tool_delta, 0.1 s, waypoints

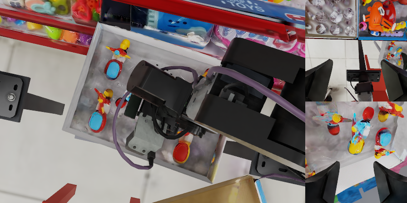R 33 847 87, -36 93 5, -86 -35 38, 62. L -286 410 351, 9 89 44, 98 -1 -19, 87. Camera 948, 4 100 7, 100 -4 0

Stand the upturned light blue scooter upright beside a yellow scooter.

R493505502503497474501 L500500500
